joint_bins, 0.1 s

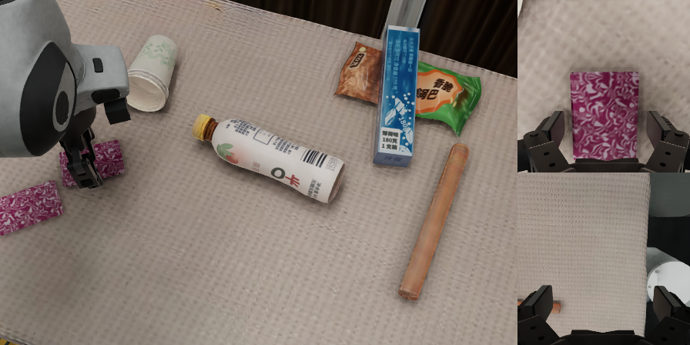R joints 1 -40 1 -155 0 113 45, 325 -245 290, -2 -1 -100, -100 -2 2, 85. L joints 12 17 5 -145 -7 162 29, 439 387 20, 1 -1 -100, -78 -63 0, 70. Camera 151 7 751, 43 18 -88, 40 -92 0

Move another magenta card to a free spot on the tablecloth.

128 128 128 128 128 128 128 255 128 128 128 128 128 128 128 211
